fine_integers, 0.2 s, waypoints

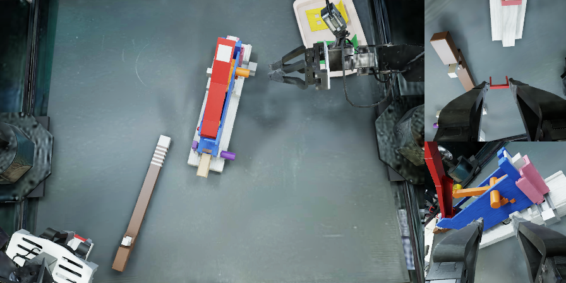R 128 -126 139, 7 97 -24, 73 -21 -65, 31. L -189 271 103, 26 -10 -96, 44 90 2, 23. Camera -199 8 874, 24 0 -97, -4 -100 -1
12778,-12645,13913,-17203,-7027,-6426,3116,-18883,27111,10265,6456,27876,-624,2310

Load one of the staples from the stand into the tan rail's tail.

12775,-12634,13924,-17182,-7040,-6445,3130,-18108,24674,11952,6257,28041,-924,2054
